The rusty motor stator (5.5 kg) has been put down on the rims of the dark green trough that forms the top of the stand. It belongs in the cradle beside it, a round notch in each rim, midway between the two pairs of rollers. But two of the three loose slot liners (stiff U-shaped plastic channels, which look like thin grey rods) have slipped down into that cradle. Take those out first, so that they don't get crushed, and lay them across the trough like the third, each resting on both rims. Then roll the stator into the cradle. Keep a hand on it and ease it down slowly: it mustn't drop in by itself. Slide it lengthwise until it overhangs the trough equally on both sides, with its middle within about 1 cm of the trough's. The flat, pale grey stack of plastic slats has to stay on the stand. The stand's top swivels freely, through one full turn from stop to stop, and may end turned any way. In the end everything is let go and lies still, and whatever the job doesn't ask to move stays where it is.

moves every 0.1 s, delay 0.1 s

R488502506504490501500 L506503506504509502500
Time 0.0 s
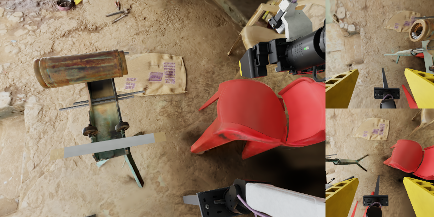C562 R562570314495590543599499516094 L386571288492589545598500518094

R476504511507481501500 L512506512509518505500
R454513516511465503483 L525515516515532508482
R435516519515452505483 L535517520521544511482
R426520518518444506475 L542519522524551512475
R424520518520440507484 L543518526526554513484
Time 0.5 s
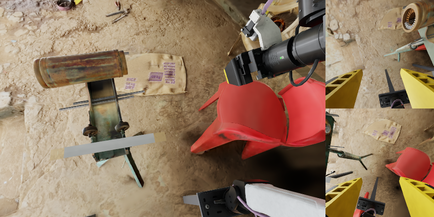C562 R551578316479588542589500546074 L393581288502586551599504490074

R425522517520439507476 L543519528527556513475
R425524517519438508484 L543519529527556512483
R426530515518439508476 L543519529527556512476
R428533512517440508483 L543519529528555511484
R431535508515446508485 L541522530525549509485
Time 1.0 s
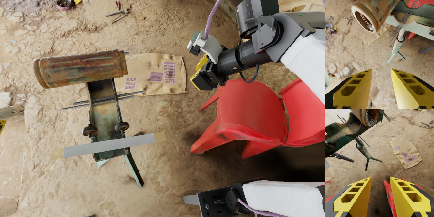C562 R526592323447581526536493593035 L410596293530576558573521435035

R433535507513453508493 L539524530522543507493
R440529507511464508500 L536520528518533505500
R446522507510473509500 L531516526515525503500
R457516505508483508500 L525511522512515501500
R464514504505490507500 L521509520508509499500
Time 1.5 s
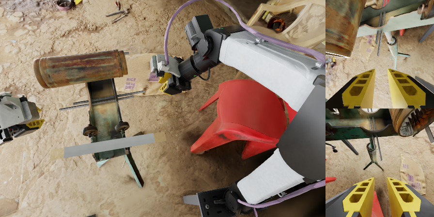C562 R505610326437577503488486598025 L423610301549571551536536414025

R473510501502494505500 L517506514506505498500
R480510497499496504500 L513505510503504498500
R488508496498498503500 L508501506502502497500
R493506495497499503500 L505499504501501497500
R495505495496499502500 L504498503
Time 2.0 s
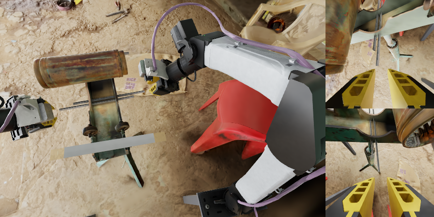C562 R498614328434575504482480596025 L428614304552569550530540413025

R496504495496499502500 L504498502
R496503494496499502500 L504498501
R495503494496499502500 L504498501
R496503495496499502500 L504498500
R497504495496499501500 L504499500
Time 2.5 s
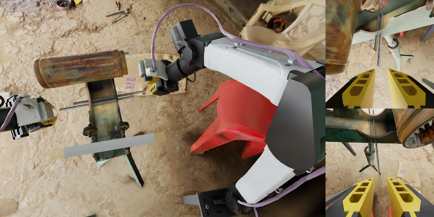C562 R497614327434575503482480596025 L428614304552569551531540414025

R499503497 L503499500
R500501498 L502499500
hold
hold
hold
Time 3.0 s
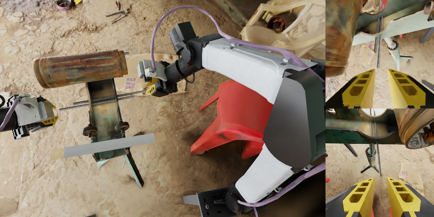C562 R496615327433574501481482597025 L429613304554568550531540414025

hold
hold
hold
hold
hold
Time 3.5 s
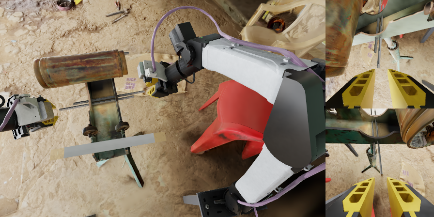C562 R496615326433574500481484597025 L429613304554568550531540414025

hold
R492503500500499500500 L505504504498501500500
R486507499499497499500 L511508509496503500500
R481510498498496499500 L514510513494504500500
R480511499498497498500 L513506517495504500500
R485508500498498499500 L509501516497503501500
R488505501499499499500 L507500512497502501500
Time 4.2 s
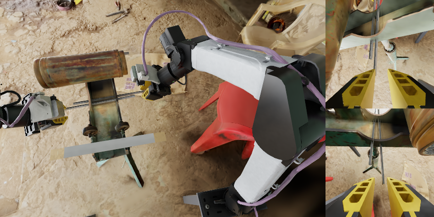C562 R491619325434575494477487596025 L434618307557571542526533409025

R492503502 L504500507
R494502502500499499500 L502500505
R496501503 L500499504
R498500503 L499498503
R500500502500500499495 L498498504499499501495
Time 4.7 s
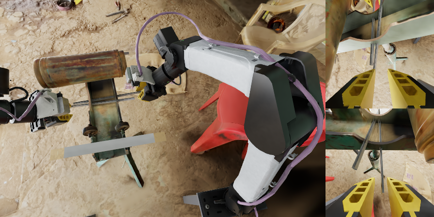C562 R488620325435575492475489596025 L437619309558571539524531408025

R500500502501500499495 L498497504500499501495
R500500502501500500493 L498497504500499501493
R500500502501500500493 L498498502500499501493
R500500502501500500493 L498500501499500501493
R500501502501500500494 L498501500499500501494
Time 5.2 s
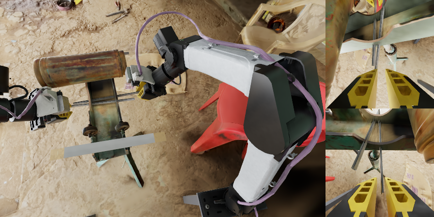C562 R488620325435575492475489596013 L437618310558571539524531408013

R500500502501500500495 L498501500500500501495
R500500502501500500495 L498501500500500501495
R500500502501500500495 L499501500500500501495
L500501500500500501495
hold
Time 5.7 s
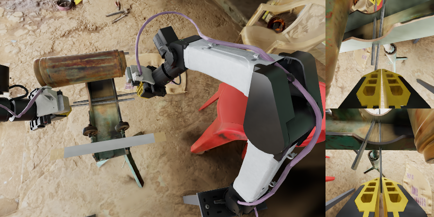C562 R488620325435575492475489596003 L436618310557572539524530408001

hold
hold
R500500501501500500506
L500499500501500500506
hold
hold
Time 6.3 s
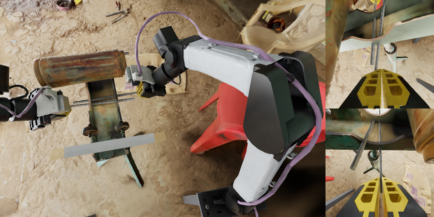C562 R488620325435575492475489596003 L436619310557572539525530408000

hold
R501497498499500499500 L500497498500500500500
R502494497 L501494497499500500500
R502485496498500499500 L501486495
R503478495 L501478494498500500500
R503469494 L502468493
R504465491498500499500 L502462491
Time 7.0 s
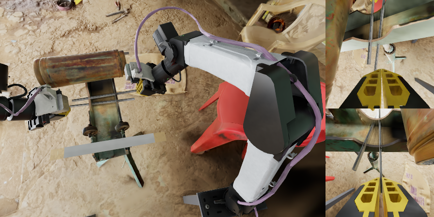C562 R488617326435576492475489596003 L436616309557573538524529407000

R506461486 L504463484497500499500
R507459481 L505466480495500498500
R509463473 L507473473492500497500
R509467467 L509479469491500497500
R510479465498500500500 L510487466490500496500
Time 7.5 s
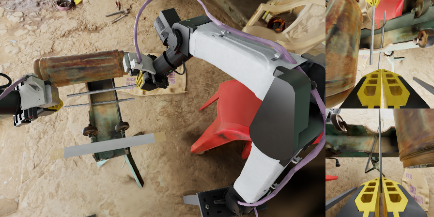C562 R488606323436576492474489596003 L437604305557573537524528407000

R511491463496501499500 L510492467491500496500
R511503467494501499500 L508499472491500496500
R509506472495501499500 L508506474491500495500
R507506478497501500500 L508513477491500496500
R505504482 L508515479492500496500
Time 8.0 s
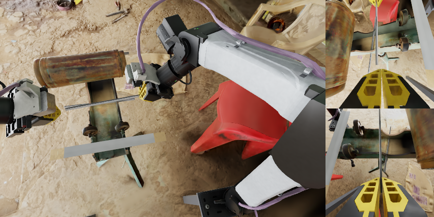C562 R491606312437577488473493596003 L439602297558575531524521405000

R503502486 L507511484495500496500
R502501489 L506509487497500496500
R502500491 L505505490499500496500
R502499491500501501500 L505503492500500496500
R502496492 L505500495500500497500
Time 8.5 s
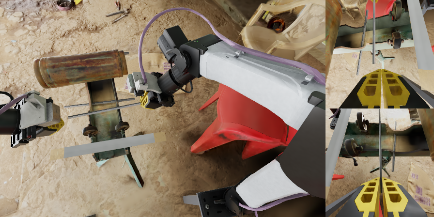C562 R492610308437577487473494596003 L440607293558577526524515404000

R501494494 L505499496500500497500
R502494494 L504498497500501497500
R502494494 L503498496500500497500
R502494494 L503498496500500497500
R501496496 L503498496500500497500
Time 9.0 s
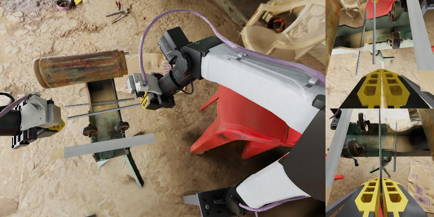C562 R493609307437576488474493596003 L441608292559577527524515404000

R501500498 L503498497500500497500
R501502499 L503499498
R500502499 L502499499
hold
hold
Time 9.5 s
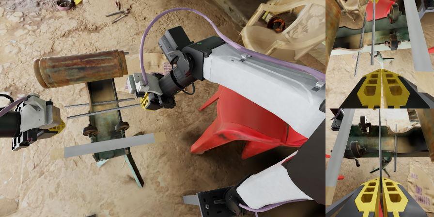C562 R493608307436576489474493596003 L441607291560575527524514404000

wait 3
L495496495498501500500
L491491490497502501500
R498501499499501500500 L484481490496502501514
R496501498 L477469494497501502508
R491502494500502500500 L474464501497500503521
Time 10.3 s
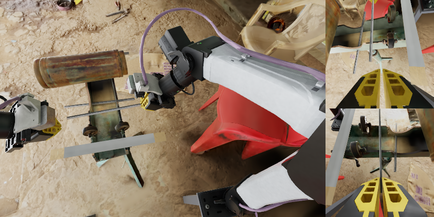C562 R492608306436576488474493596003 L438604290560576525525512404007

R487502491 L474467504494500504516
R485502490502503500500 L475475507491500505530
R486498492503503501500 L475479510489499505520
R488495495504503501500 L475481513489498506529
R490496497504503501500 L474483516490498507520
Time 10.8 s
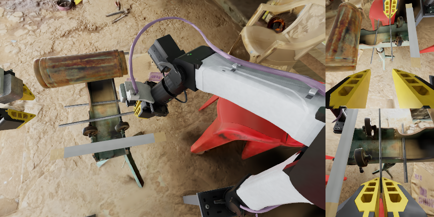C562 R487610300437577486474496597003 L429588298557578526528512405052

R493496499504502501500 L474487520490498508530
R496496500503502501500 L474490522489497508520
R498496502503501501500 L476495526489497508522
R499496503503501501500 L478499529489497508512
R499496503503501501525 L485507532491497507507
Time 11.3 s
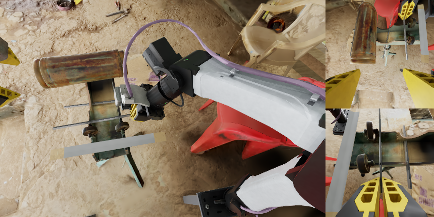C562 R485610299437577487475496597003 L422581311552582525530510405090

R499496504503501501525 L490513534491496506500
R502494503503501501517 L499520528492496506500
R505491502502501500500 L506523525493497505500
R510485504500503499500 L510524516494498504500
R515480506498505497500 L509521516496499504500
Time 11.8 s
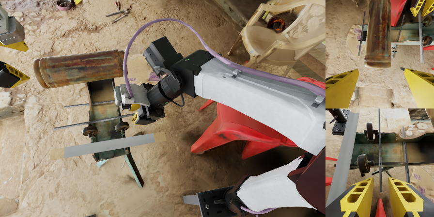C562 R486609299437577489476495597029 L422584324548585522532506405093

R514477516496510495500 L504518512497499504500
R512474526496514495500 L502518508497499504500
R504484532496516494500 L499516505497499504500
R497500534494517493500 L497515503496499504500
R493515529492515492500 L496511502497499503500
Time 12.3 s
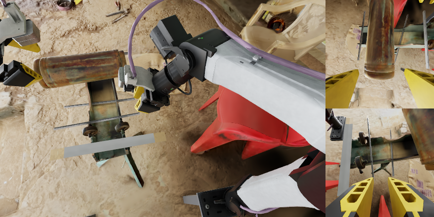C562 R488600306438578495488496599029 L426587327547585521532506405093

R492520524492513492500 L496511502497499503500
R493515518495509495500 L496511502497499503500
R493507514498505497500 L496511501496499503500
R496503511499503499500 L496510500496500503500
R496502509 L497509500497500502500
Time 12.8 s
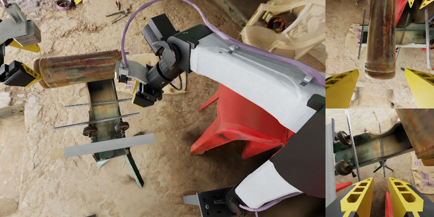C562 R486605312443582497500504600029 L425588327546586521533506406093

R497503507 L499505499
R497503507
R498503507 L501498498
R498503507 L500498498
R498502506 L500498499
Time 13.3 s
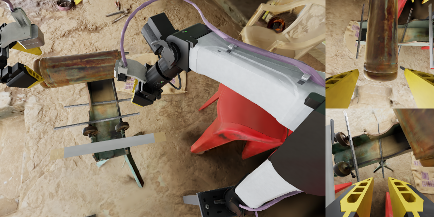C562 R485605312443582497501505600029 L425590327545587519533504406093

R499501504 L500498499
R499499502 L500498500
L500498500
L500498500
L500498500
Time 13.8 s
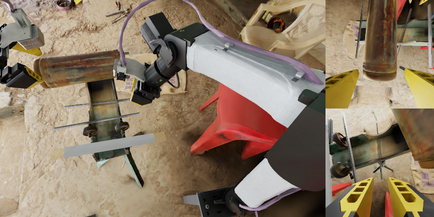C562 R485605313443582497501504600029 L425590327545587519533504406093

L500498500
L500498500
R496508500499499498500 L500498500
R491515499498498497500 L500498500
R489519500497498496500 L500498500
R488520497496497496500 L500498500
R489515498497498497500 L501498500
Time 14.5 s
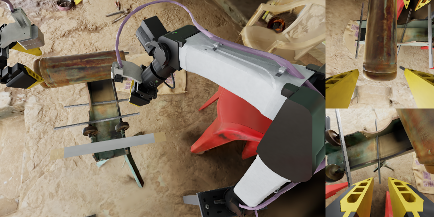C562 R483610314446584494500507600029 L425590327545587519533504406093

R491511498498498498500 L501498500
R494508497
R496505497498499499500
R497503498 L500498500
R498502498
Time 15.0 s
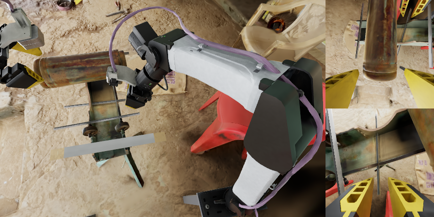C562 R480614314448585491498509600029 L425590327545587519533504406093

R499501497499499499495
R500501496499499499495
R500501496499499499493
R501502496499499499493
R501502497499500500493
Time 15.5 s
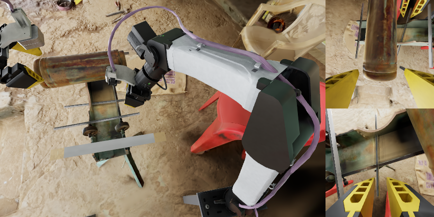C562 R479614314448585491498509600021 L425590327545587519533504406093

R501502498499500500493
R501502499499500500493
R501502499499500500494
R501502499499500500495
R501502499499500500495
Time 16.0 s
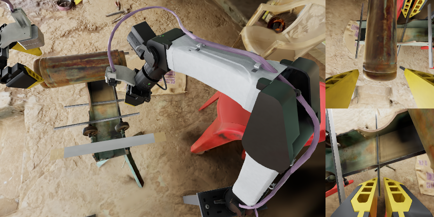C562 R479614314448585491498509600009 L425590327545587519533504406093

R501502499499500500495
R501501499
R501501499
R501501498
R501501498500500500506
hold
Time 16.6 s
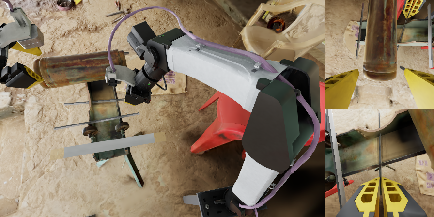C562 R479614314448585491498509600003 L425590327545587519533504406093

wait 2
R501500499
R502497498499500499500
R503495497
R503486496499499499500
R502478496499498500500
R503468495500495503500
R501461497502492507500
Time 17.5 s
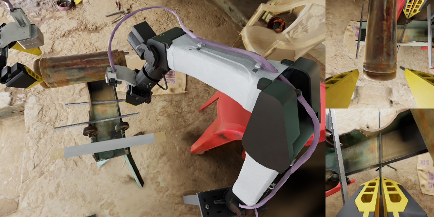C562 R480613313449585489498512599003 L425590327545587519533504406093

R504458496504489512500
R507455496506488515500
R515462495508488517500
R519469493508487518500
R520481490507488516500
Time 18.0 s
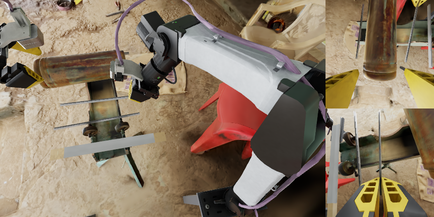C562 R485605311443581484487510599003 L425590327545587519533504406093

R517489493507488515500
R511495494507491513500
R507496496507493512500
R502495498507495510500
R499494501507496509500
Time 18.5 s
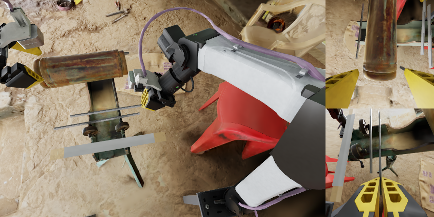C562 R494609306438576479478509597003 L425590327545587519533504406093

R497493503507497508500
R497493504506498507500
R497493503506499505500
R498493502505499504500
R498493503505499503500
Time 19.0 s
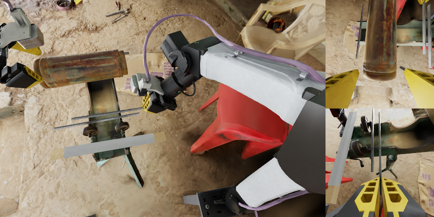C562 R494610305436574479477507597003 L425590327545587519533504406093

R498493503504499503500
R498492503504499503500
R498492503504499503500
R498492503504499503500
R498492503504499502500
R498493502503499502500
R498493502503499502500
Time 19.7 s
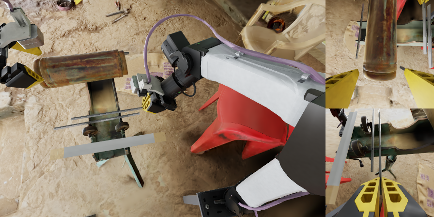C562 R494610305435573480476505597003 L425590327545587519533504406093

R499495502
R499496502
R499497502
R499498501
R499498501
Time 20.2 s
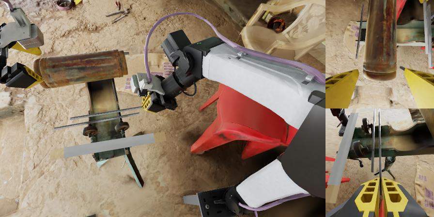C562 R494609306434573481475502597003 L425590327545587519533504406093

R499498501
R499498501
R499498501
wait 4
R500500500499500500525 L502505502498501500500
R500500500499500500525 L505510504496502500500
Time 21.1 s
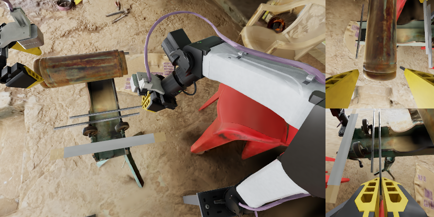C562 R494609306434573482475502597008 L425590327545587519533504406093

R500500500499500500516 L508518505493504499500
L511529505489505499500
R502500498 L512537504487505499500
R504498498 L511536502488504499500
R508494499498500499500 L509528500491503499500
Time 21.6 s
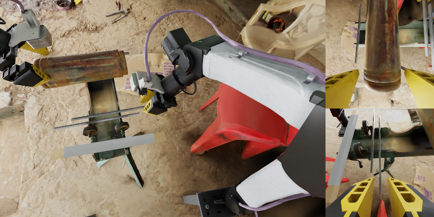C562 R493608306434573482475501597028 L428593330546588514528501404093

R511489501 L507523500494502499500
R513483503500500498500 L505520500495501499500
R514479504500500496500 L505522500494500500500
R512477505502501494500 L504519500495500500500
R511477507504501492500 L503517500495500500500
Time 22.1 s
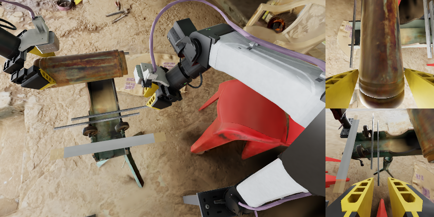C562 R496601309433573483476500597028 L430596330546588511526499404093

R508482509506502490514 L501517500495500500460
R506485512507503488514 L501516500495500500460
R501490515507504487521 L501516499495499500460
R496494517506504486514 L501516499495499500460
R490501518505504485520 L501516499495500500460
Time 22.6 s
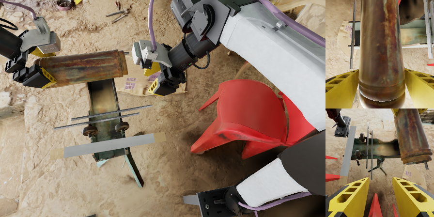C562 R496588314437577494477488597051 L430597330546588511526499403084

R488507520505505484513 L501516499495500500490
R488511520505506484520 L501514501497500500490
R488512520506507485513 L501513503500500501490
R489514519506507486520 L501513504504500502490
R489515519506506486513 L501512505507500503490
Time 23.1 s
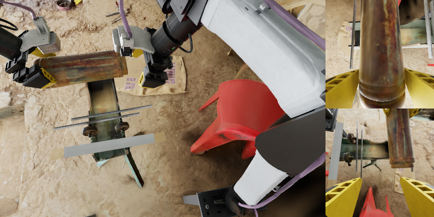C562 R489584320445584504477480595083 L430597330546588513526500404084

R490516518506506487508 L501512505511500504490
R491517517505506488500 L500511506514500506490
R493518514504505490500 L500510506517500508490
R494518513503505491500 L499509506519500510490
R495517512502504492500 L498509505521499511490
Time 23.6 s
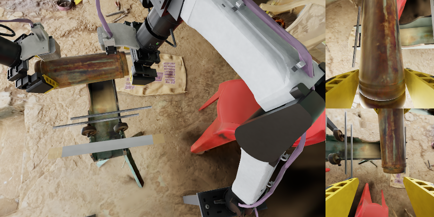C562 R483584325452587512477474594093 L431597328545585527526517405084

R494516511501504493500 L497507504521498511490
R496516509500504494500 L497507504522498512490
R497516508499503495500 L496506505522498511490
R499515506499503495500 L496505505522498511490
R500515506499503495500 L495504505522497511490
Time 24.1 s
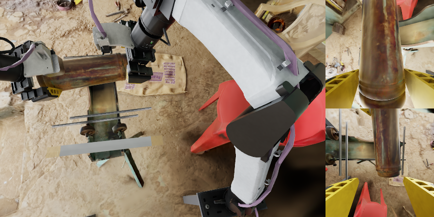C562 R481585327454588514478473594093 L433597325539577550522544413084

R500515505499503495500 L495503504522497511490
R500514505499503495500 L495503504522496511490
R500514505500503495500 L494503504520496510490
R500513504500503496500 L494503503518496509490
R501509502500502497500 L493503503515495508490
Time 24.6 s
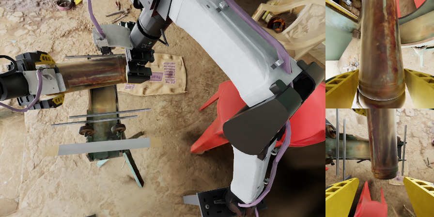C562 R481587328457589515478474594093 L434597322534564568517567428084

R501506502 L493503503514495507490
R500504502 L493504503511495506490
R500503501 L493505503509495505490
R499503501 L493505502506495504490
L493506502503495504490
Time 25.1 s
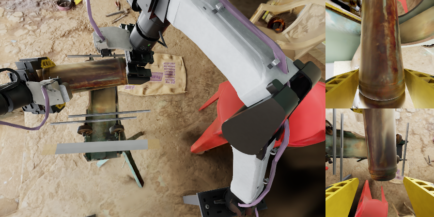C562 R481588328459590515479475594093 L435597321533554577513579440084

L492506502501494503490
L492506502500494502490
L492506502499494502490
L491506501499494502490
L491506501499494502490
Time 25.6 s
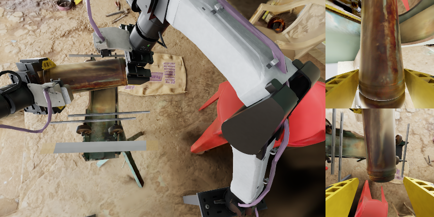C562 R481589328459590515479474594093 L435597321532552579511581442084

L492506501499494502490
L492506501499494501490
L492506501498494501490
L492505501498495500490
L493505501498496500490
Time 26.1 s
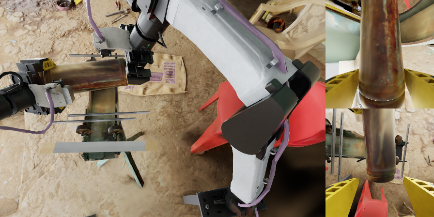C562 R481589328459590515479474594093 L435598321531552580511581443084

L494505501498496500490
L494505501498496500490
L494505501498496500490
L494505501498496500490
L494505500498496500490
L494505500498497500490
L494505500498497500490
L494505500498497500490
L494505500498497500490
R499503501499500500500 L496504500498497500490
R498507502498500499500 L497503500499498500490
R496516505497500498500 L498502500
R494521508496500498500 L499501500500499500490
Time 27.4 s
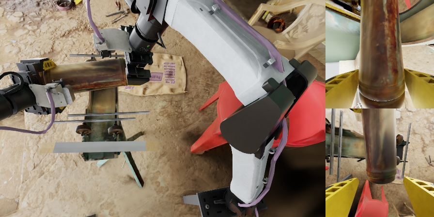C562 R481591329460591514479476595093 L435598321530552580511581443084

R495513506
R493509505499500500500 L499500500
R491503503500499501500 L500500500
R491501504
R492503504500500501500
